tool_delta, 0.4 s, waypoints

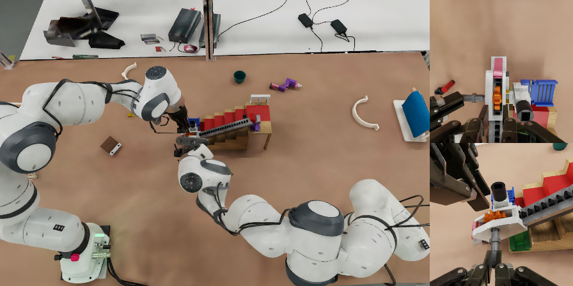R -118 1092 514, -9 72 69, 99 14 -1, 9. L -130 1046 589, 19 98 -3, -2 3 100, 22. Camera 1206, -1 90 44, 100 1 0

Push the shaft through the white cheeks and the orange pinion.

R500500500501501501491 L502499495500500502499
